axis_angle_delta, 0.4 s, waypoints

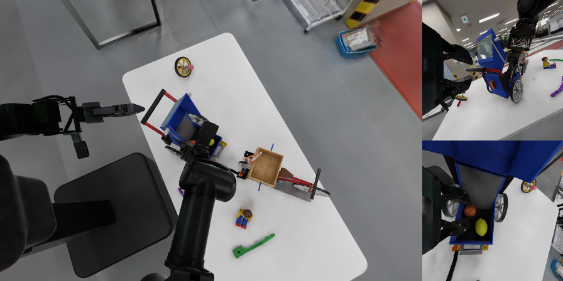R 457 35 78, 6 45 -89, 68 -67 -29, 36. L 352 174 257, 91 -13 -38, -31 39 -87, 37. Camera 449 -166 899, 10 22 -97, 91 -42 0

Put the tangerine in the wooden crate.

right position: 0.7 -4.1 7.2; rotation: -0.32 -0.74 0.60 6.5; gripper: 0.0
left position: 0.0 0.0 0.0; gripper: 3.8
